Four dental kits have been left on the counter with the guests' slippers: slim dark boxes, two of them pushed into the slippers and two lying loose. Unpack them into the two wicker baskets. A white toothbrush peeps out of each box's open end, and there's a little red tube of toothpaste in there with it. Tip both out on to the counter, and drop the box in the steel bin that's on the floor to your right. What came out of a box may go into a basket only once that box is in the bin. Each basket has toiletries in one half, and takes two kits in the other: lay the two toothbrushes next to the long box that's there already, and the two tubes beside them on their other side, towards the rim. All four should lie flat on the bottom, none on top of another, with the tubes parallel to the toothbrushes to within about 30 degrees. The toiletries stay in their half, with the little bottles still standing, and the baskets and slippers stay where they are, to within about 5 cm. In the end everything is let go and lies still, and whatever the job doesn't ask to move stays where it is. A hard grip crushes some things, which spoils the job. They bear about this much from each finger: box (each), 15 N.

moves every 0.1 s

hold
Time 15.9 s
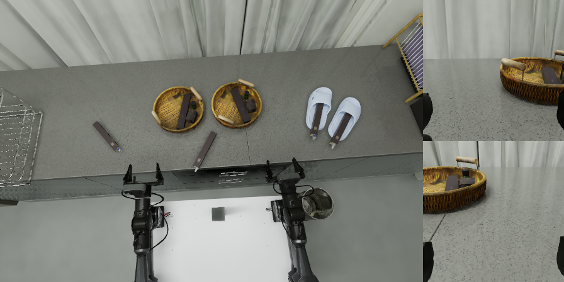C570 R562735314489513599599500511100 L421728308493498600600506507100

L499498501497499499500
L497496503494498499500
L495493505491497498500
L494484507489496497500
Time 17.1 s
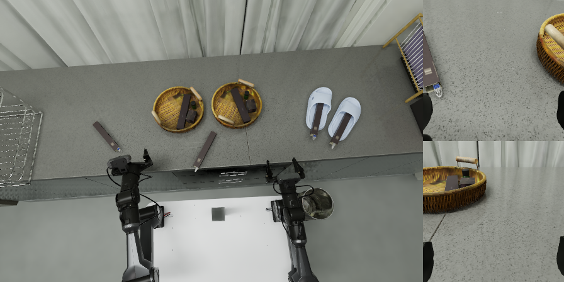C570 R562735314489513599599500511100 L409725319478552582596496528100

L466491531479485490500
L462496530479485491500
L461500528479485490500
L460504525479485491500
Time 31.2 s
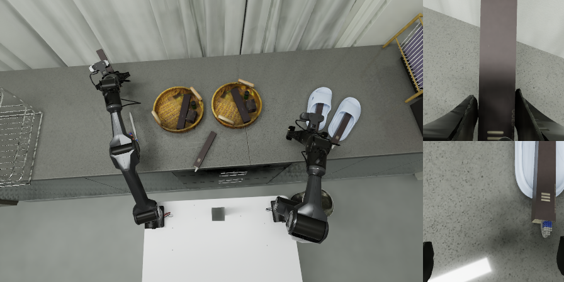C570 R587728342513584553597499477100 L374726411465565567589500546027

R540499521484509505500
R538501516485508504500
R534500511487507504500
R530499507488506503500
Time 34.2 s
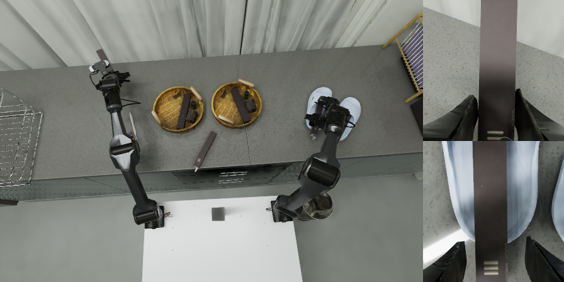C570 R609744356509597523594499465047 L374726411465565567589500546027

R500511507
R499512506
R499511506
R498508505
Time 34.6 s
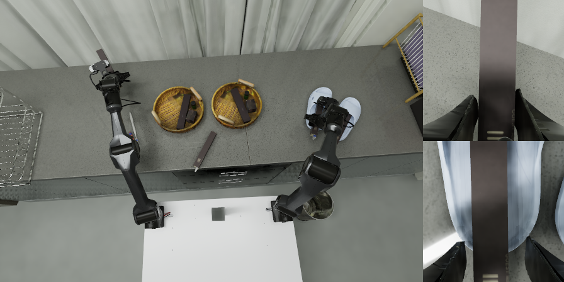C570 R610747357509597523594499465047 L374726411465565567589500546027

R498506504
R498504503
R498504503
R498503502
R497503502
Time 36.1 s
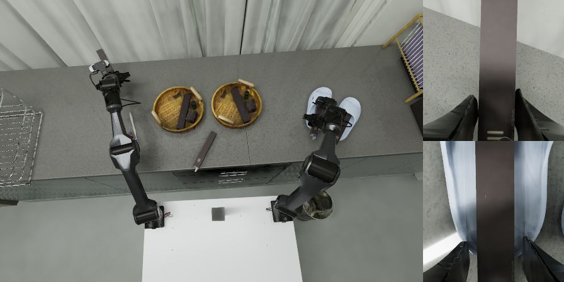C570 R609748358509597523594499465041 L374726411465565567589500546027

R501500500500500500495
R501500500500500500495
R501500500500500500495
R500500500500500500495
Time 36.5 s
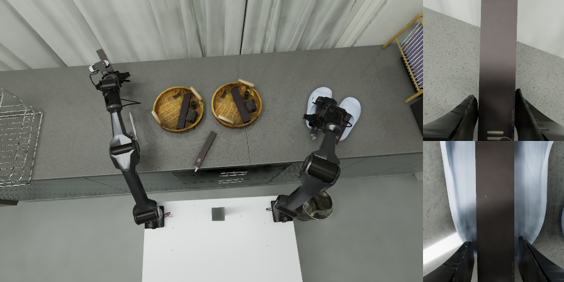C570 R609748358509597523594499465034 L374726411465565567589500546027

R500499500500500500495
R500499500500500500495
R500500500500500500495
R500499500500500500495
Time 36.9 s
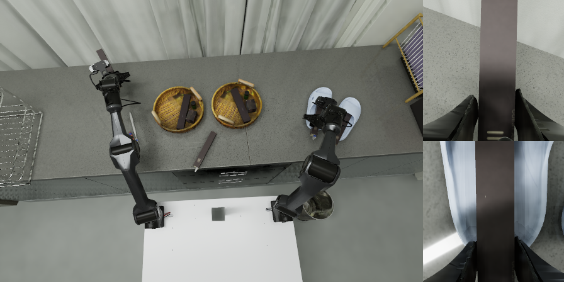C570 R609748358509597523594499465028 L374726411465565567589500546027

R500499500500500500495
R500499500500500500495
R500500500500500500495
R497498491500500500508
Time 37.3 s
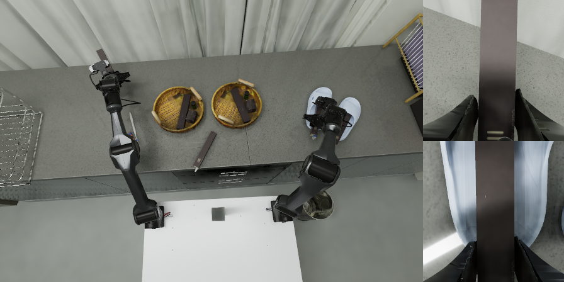C570 R609748358509597523594499465027 L374726411465565567589500546027

R493496482
R490495474
R489494471
R490481472505500498500
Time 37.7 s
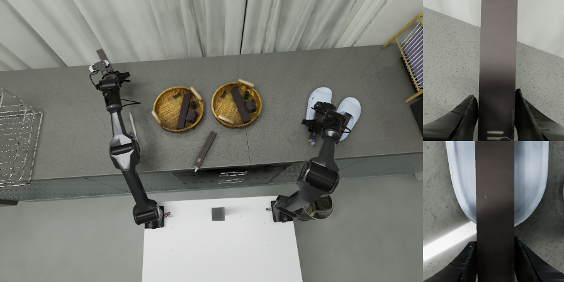C570 R606746350509597523594499465027 L374726411465565567589500546027

R490468472510500496500
R483468491512497496500
R476474510511495497500
R472487527507493498500
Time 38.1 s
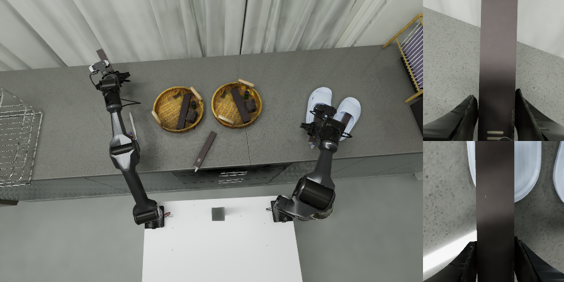C570 R600737347512594533595499469027 L374726411465565567589500546027

R469495534505492500500
R479497528504495500500
R481500530503495499500
R479500533503494499500
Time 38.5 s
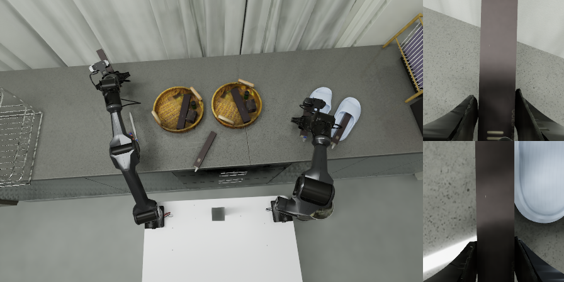C570 R591736355509593537597500476027 L374726411465565567589500546027

R484499528502495499500
R482499530503494499500
R480498533503494499500
R483499527503495499500
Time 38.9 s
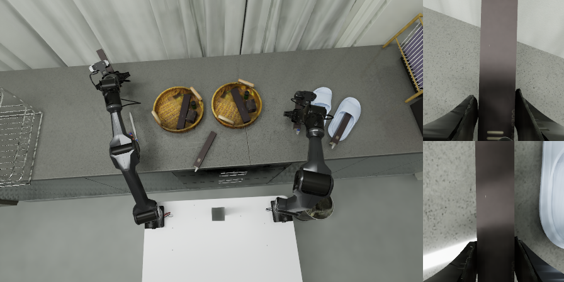C570 R584736363506592538599500484027 L374726411465565567589500546027

R480499529503494499500
R478498532503493499500
R483497528503495499500
R483507527503495499500
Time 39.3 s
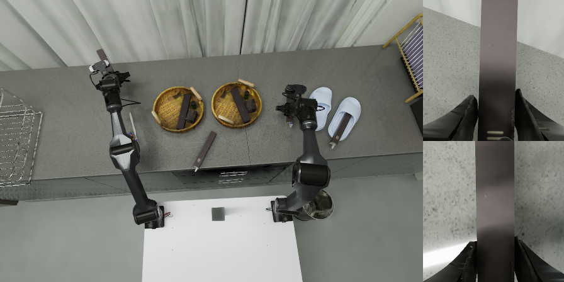C570 R577737371504592539600500491027 L374726411465565567589500546027

R482516527503495499500
R487513522503496499500
R491513518508497499500
R494514515512498499500
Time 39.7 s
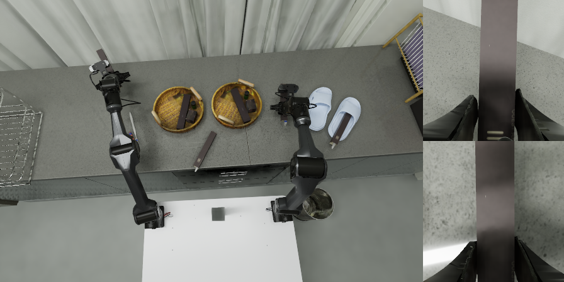C570 R573744376502591541600500495027 L374726411465565567589500546027

R497507511519499498500
R498497508524499498500
R499486507527500498500
R499480508529500498500
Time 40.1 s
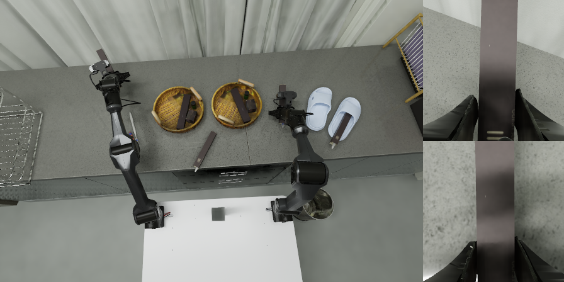C570 R572748376503582557600499496027 L374726411465565567589500546027

R499481509525500498500
R499482511521500498500
R499483513515500499500
R499483514512500499500
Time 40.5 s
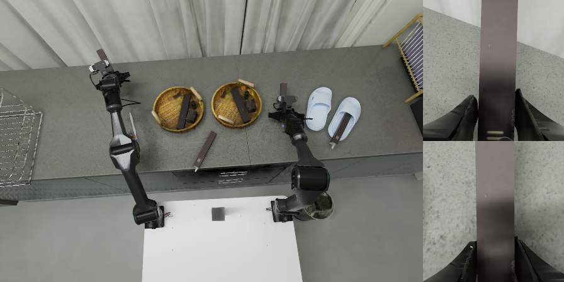C570 R572747377504573569600499495027 L374726411465565567589500546027

R501482521509499499500
R503481527508499500500
R508479538506499500500
R514480543504501500500
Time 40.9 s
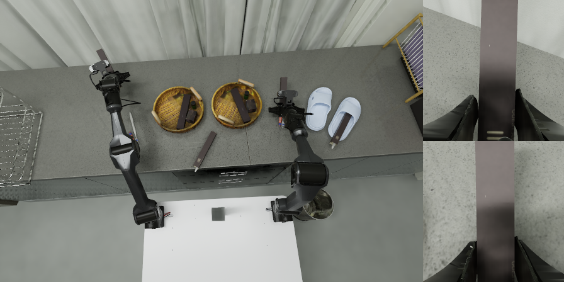C570 R573744385503570571600500497027 L374726411465565567589500546027

R513483534503501500500
R517485533503501500500
R521486535503501499500
R518485530504501499500
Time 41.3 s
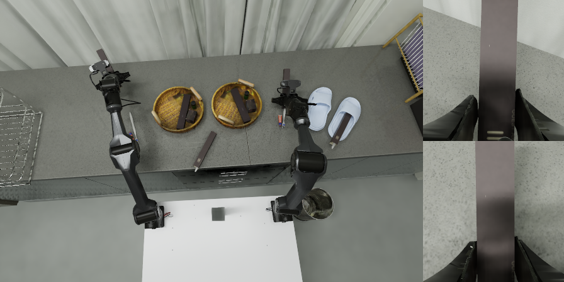C570 R577744395503572569600499496027 L374726411465565567589500546027

R517484533504501500500
R517482537505500500500
R514481531505500500500
R511479533506501499500
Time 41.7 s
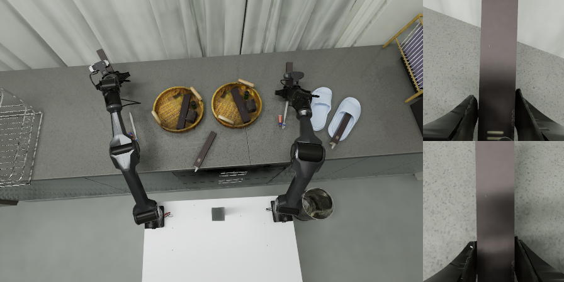C570 R581744405503573568600499497027 L374726411465565567589500546027

R509477538507501499500
R506476533507501500500
R506465535508501499500
R506453538509501499500
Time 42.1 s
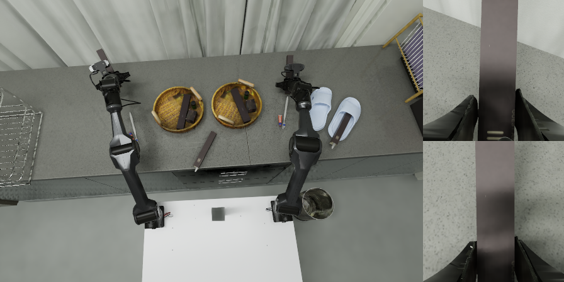C570 R583743416503573569600500496027 L374726411465565567589500546027

R505439537511501499500
R503431531512501499500
R501443518511500499500
R500457508509500499500
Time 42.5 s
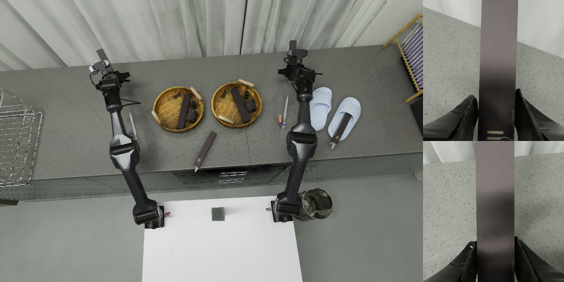C570 R584733426503569572600500496027 L374726411465565567589500546027

R500468502508500499500
R500471502507501499500
R500470502508501499500
R500469502508501499500
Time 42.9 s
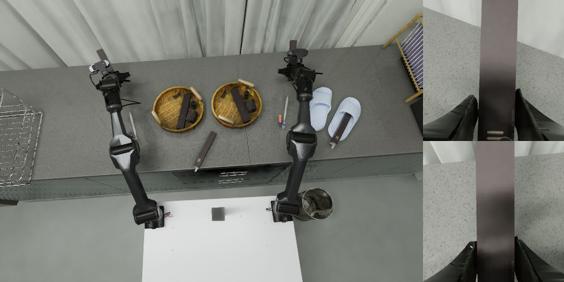C570 R584733426503570572600500496027 L374726411465565567589500546027

R499471502508500499500
R499475502507500499500
R500482502505500499500
R500492501
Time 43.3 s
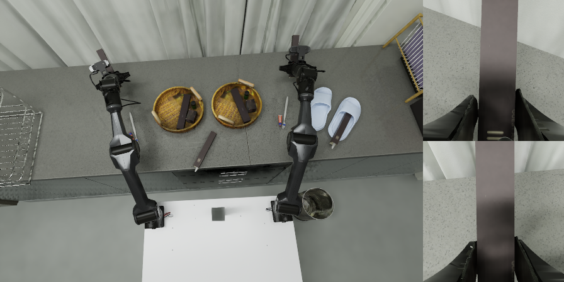C570 R584726426504565576600499496027 L374726411465565567589500546027

hold
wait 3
R502501500
R509500498500502500500
R519499496501504500500
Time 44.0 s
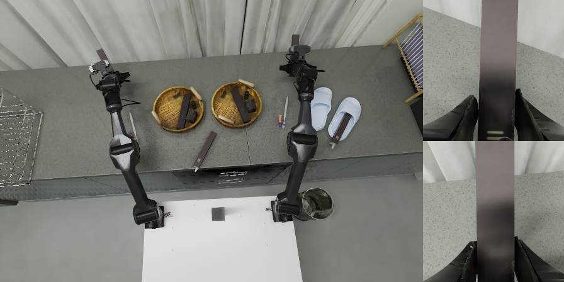C570 R584726426504565576600499495027 L374726411465565567589500546027

R532498492503507500500
R547497488504510500500
R558496483505512500500
R566495478506514500500
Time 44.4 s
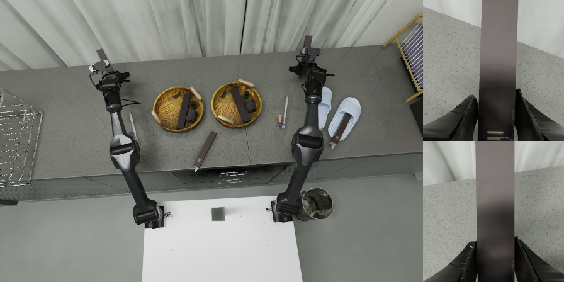C570 R598725423512561578599499486027 L374726411465565567589500546027

R572495471507515499500
R576495464508517499500
R579496456508518499500
R580496448509520498500
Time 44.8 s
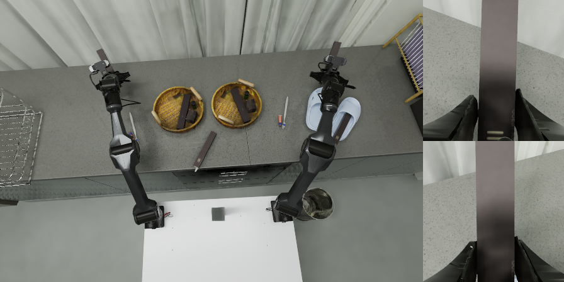C570 R622723411528555579595499467027 L374726411465565567589500546027

R579497439509521497500
R577499430510522497500
R573500422510522496500
R568502414509523495500
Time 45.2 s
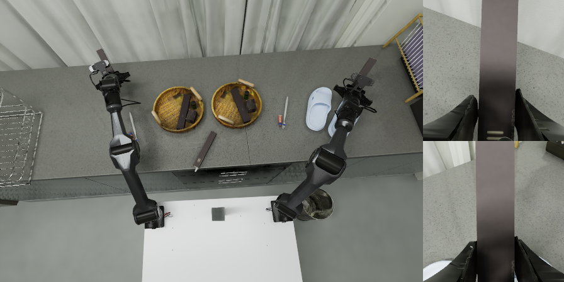C570 R647721388548545575584500446027 L374726411465565567589500546027

R560504408508524494500
R552505403508524493500
R543507400507524493500
R534509399507524493500
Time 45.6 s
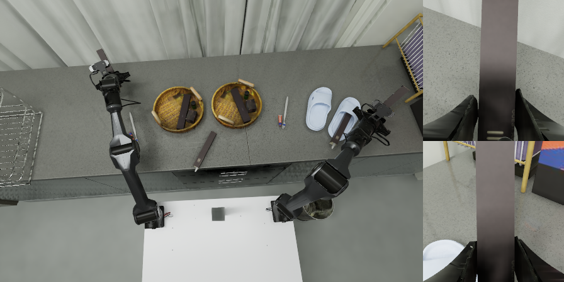C570 R663719356570534563567500425027 L374726411465565567589500546027

R524512399506523492500
R515514401505522492500
R506515405504522493500
R499516412503521493500
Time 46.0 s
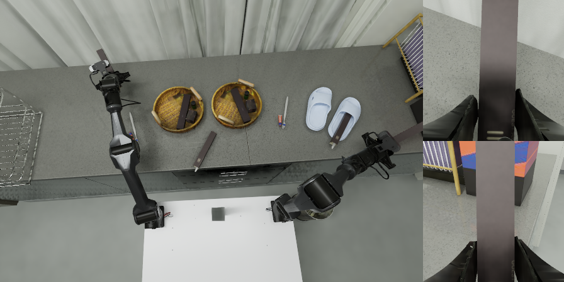C570 R666720324586523545546501411027 L374726411465565567589500546027

R493517419502519493500
R490519425501518494500
R487519433500517495500
R486519443500515497500
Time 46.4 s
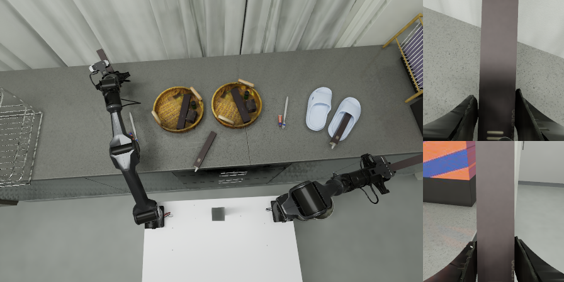C570 R662721299595513528528501404027 L374726411465565567589500546027

R487519452499513498500
R489519461499511499500
R492519471499508500500
R497518480499506501500
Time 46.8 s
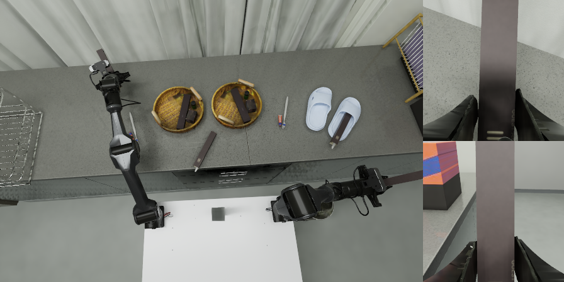C570 R656721288598507518518501402027 L374726411465565567589500546027

R502517489498503503500
R505517495498502504500
R506518497498501504500
R506519499498501505500
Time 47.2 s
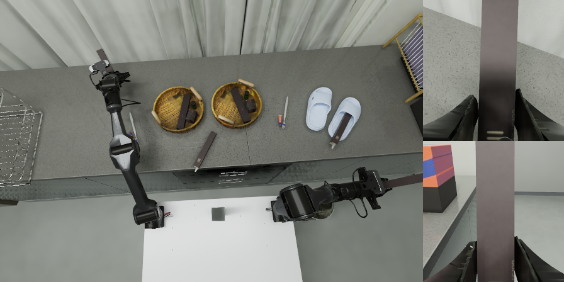C570 R656721286598506516516501401027 L374726411465565567589500546027

R506519498498501505500
R506519499498501505500
R505518499498501505500
R504513499499500503500
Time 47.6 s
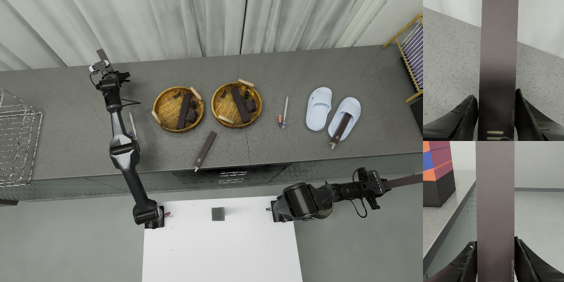C570 R657724286598509516516500401027 L374726411465565567589500546027

R502508499
R501503499
hold
hold
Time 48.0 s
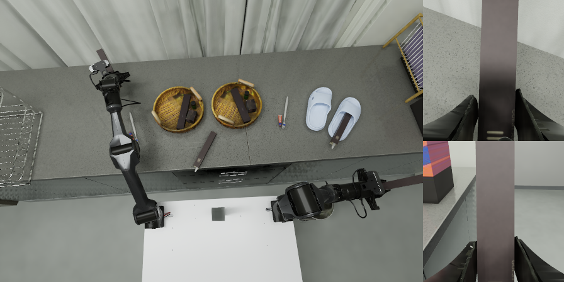C570 R657725285598510516516500401027 L374726411465565567589500546027

hold
R500500500500500500533
R500500500500500500533
R500500500500500500522
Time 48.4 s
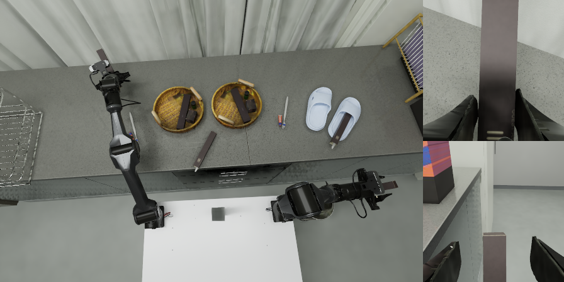C570 R657725285598510516516500401057 L374726411465565567589500546027

R500500500500500500505
hold
hold
hold
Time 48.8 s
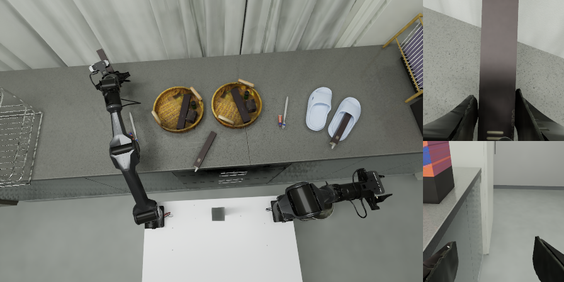C570 R657725285598510516516500401060 L374726411465565567589500546027

L503498501500501500500
L511495502501503500500
L524490503502506501500
L539483505504510501500
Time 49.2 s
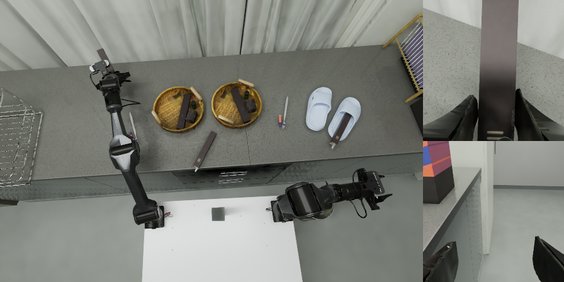C570 R657725285598510516516500401060 L376724411466565569590500544027

L558477506506514501500
L573473505508517501500
L584470501509519501500
L592468495510521501500
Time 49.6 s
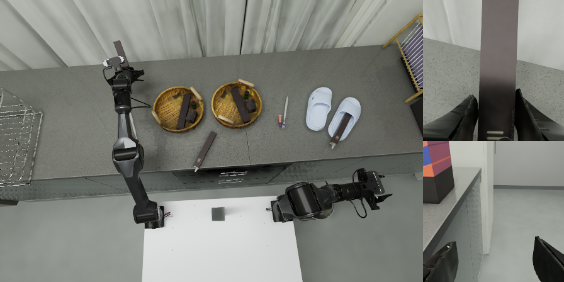C570 R657725285598510516516500401060 L398715412478558578596500528027

L598467487511523500500
L602467478512524499500
L603468469513524499500
L602470459513524498500
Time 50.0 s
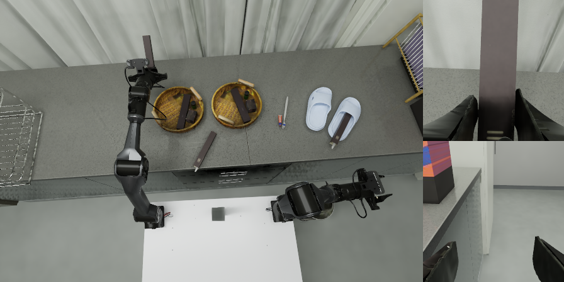C570 R657725285598510516516500401060 L430703405498548588600499502027

L599473450513524497500
L593477442513524496500
L586481435514524496500
L577486431513523495500
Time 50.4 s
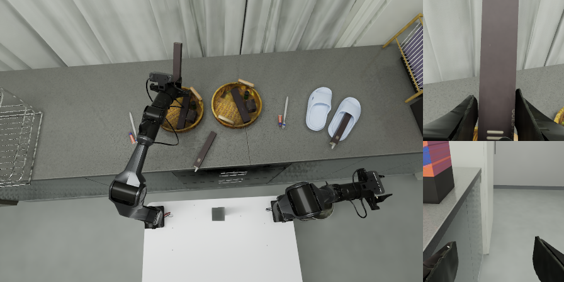C570 R657725285598510516516500401060 L460693384524534591597499475027

L568491428513522494500
L557496428512520494500
L548501430511518494500
L539505434509517493500
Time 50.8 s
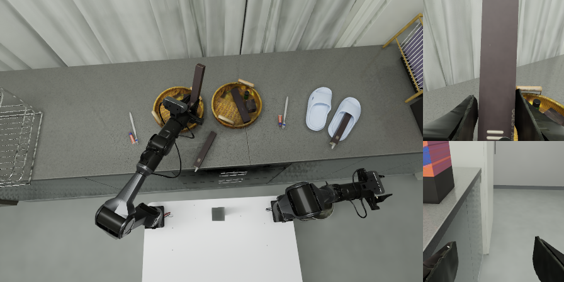C570 R657725285598510516516500401060 L478688358546518587588501453027

L531509439508515493500
L524512446506513494500
L519514454505512495500
L515516463504510496500
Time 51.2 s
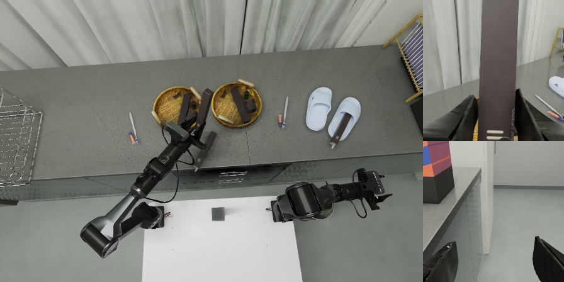C570 R657725285598510516516500401060 L483687337560505580580501440027

L513517472502508496500
L512517481501506498500
L511516492499503499500
L511516502
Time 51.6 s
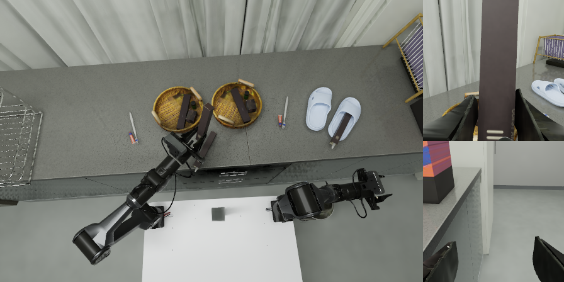C570 R657725285598510516516500401060 L484688328565499576576502435027

L511516508496500501500
L511516510496500501500
L511516510496500501500
L511516510496500501500
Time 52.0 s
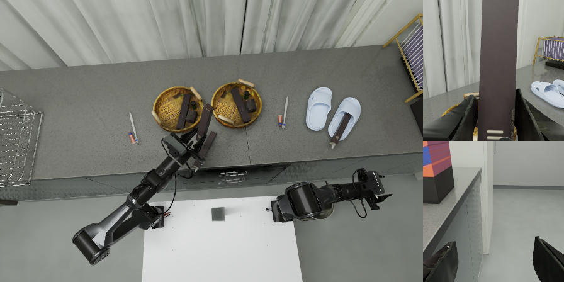C570 R657725285598510516516500401060 L485687327565498576576501435027

L511516510496500502500
L510516510496500502500
L507514508496500502500
L504508505
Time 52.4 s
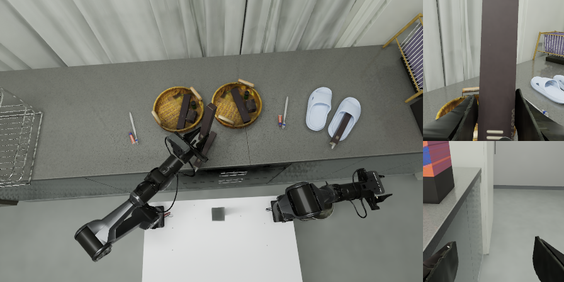C570 R657725285598510516516500401060 L487691329565501576576500435027

L502502502
hold
hold
L500498500
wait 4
R500499503
R500498510500497501500
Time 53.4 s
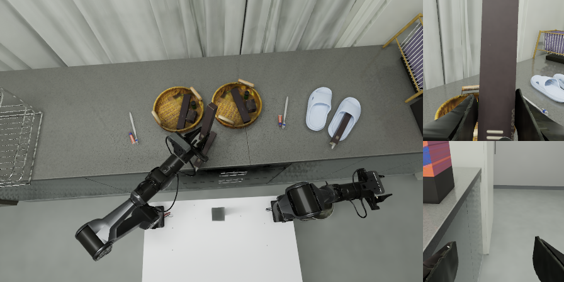C570 R657725286598510516516500401060 L487692330565502576576500435027

R500496521501494502500
R500494535501490503500
R498491549502486504500
R494488561502483504500
